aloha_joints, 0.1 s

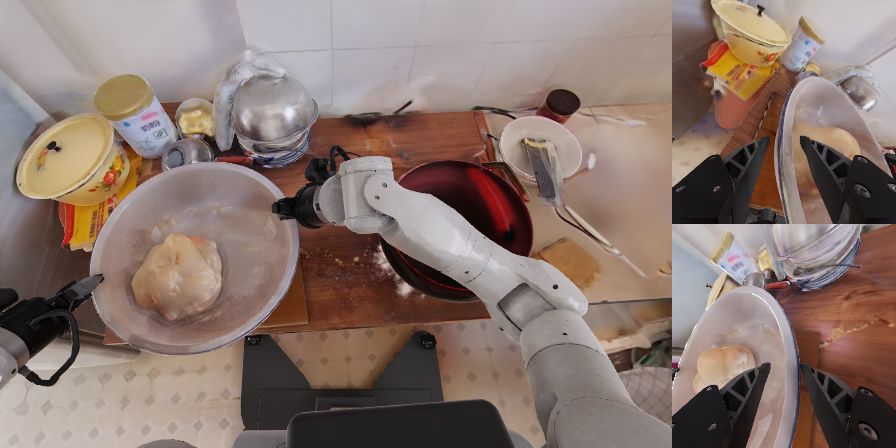R joints -43 -69 36 -104 126 35 -67, 427 106 155, 32 57 -76, 25 -82 -51, 41. L joints 159 -43 -153 -113 -106 44 -1, 303 471 151, 75 -21 -63, 27 -78 57, 41. Camera 103 30 784, 43 -3 -90, -7 -100 0
[2.780, -0.757, -2.675, -1.969, -1.847, 0.766, -0.024, 0.49, -0.752, -1.205, 0.623, -1.817, 2.199, 0.610, -1.173, 0.49]

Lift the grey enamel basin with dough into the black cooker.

[2.772, -0.752, -2.609, -1.984, -1.824, 0.713, -0.021, 0.48, -0.781, -1.224, 0.596, -1.792, 2.141, 0.600, -1.132, 0.49]
